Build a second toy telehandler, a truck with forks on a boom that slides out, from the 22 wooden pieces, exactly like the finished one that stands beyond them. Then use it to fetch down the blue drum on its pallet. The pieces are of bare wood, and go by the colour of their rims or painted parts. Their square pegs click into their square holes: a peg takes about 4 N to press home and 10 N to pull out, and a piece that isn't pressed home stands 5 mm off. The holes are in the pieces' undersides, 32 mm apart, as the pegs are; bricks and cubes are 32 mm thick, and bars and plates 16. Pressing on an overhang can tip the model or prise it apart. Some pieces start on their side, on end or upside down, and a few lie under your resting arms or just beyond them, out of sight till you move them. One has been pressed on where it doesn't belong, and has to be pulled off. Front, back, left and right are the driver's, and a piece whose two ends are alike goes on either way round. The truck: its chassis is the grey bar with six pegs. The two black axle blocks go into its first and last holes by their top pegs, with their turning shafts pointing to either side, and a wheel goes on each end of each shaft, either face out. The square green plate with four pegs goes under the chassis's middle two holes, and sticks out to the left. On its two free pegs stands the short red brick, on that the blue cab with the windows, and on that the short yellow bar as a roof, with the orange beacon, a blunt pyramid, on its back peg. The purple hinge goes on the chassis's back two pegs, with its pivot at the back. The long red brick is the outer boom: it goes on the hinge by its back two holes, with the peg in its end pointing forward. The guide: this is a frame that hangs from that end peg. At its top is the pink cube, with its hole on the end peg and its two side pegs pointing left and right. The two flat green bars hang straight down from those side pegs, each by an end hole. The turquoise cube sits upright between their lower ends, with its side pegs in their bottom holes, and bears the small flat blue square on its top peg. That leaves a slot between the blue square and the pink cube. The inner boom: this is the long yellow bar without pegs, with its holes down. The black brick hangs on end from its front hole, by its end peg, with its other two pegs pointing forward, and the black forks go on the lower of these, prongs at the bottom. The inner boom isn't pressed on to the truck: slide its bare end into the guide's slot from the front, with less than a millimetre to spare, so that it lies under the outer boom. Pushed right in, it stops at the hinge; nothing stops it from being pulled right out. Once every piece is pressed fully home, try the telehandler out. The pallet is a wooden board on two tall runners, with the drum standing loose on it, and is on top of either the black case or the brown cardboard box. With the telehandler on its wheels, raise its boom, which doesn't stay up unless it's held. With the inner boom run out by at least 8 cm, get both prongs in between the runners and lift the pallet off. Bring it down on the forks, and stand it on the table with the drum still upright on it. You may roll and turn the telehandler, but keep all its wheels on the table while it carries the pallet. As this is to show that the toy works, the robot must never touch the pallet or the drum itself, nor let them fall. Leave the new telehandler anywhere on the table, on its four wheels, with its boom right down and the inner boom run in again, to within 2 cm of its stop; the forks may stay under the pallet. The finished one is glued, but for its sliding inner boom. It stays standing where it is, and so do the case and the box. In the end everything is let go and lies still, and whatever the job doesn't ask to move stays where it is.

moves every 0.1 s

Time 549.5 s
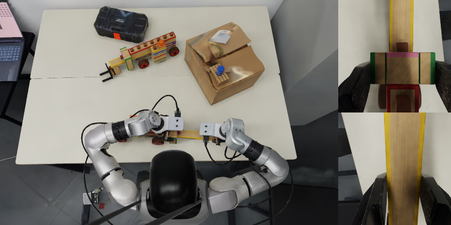C571 R538745308477597502509500600031e576695273 L498736312551586496493500400063e436690293

R492501502501499500490
R495501502
R495501502
R493500502
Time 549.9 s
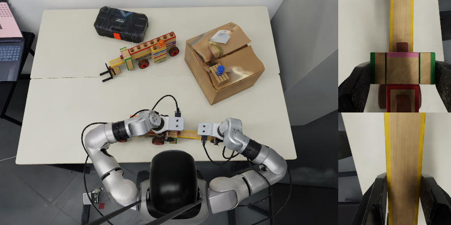C571 R536745308477597501509501600031e575696274 L499736312551586496493500400063e436690293

R493500502
R496501502
R498501502
hold
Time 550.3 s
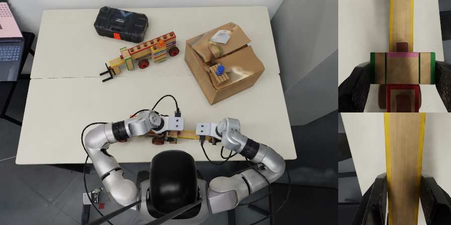C571 R534745309477597501509501600031e575697276 L499736312551586496493500400063e436690293

hold
hold
R499500501501499500516
R500500501501500500516
R500500500501500500513
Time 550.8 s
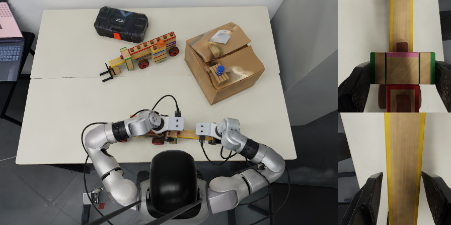C571 R534745309477597502509500600045e574697276 L499736312551586496493500400063e436690293

hold
hold
hold
hold
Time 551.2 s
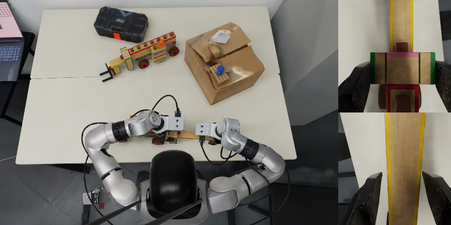C571 R534745309477597502509500600045e575697275 L499736312551586496493500400063e436690293

R503491500
R505481500
R511472498500498504500
R514468496499496509500
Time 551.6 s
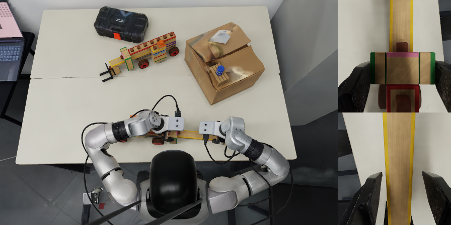C571 R538739309477597504509498600045e576691272 L499736312551586496493500400063e436690293

R521468495501494515500
R524468497504493520500
R526474500509492522500
R521475508516492524500
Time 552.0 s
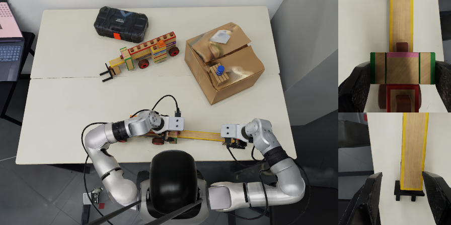C571 R552733304463593500503501600045e577676259 L499736312551586496493500400063e436690293

R517485513522494523460e491478495
R520502507519498519460
R523513497511501510468
R519516498508501505488
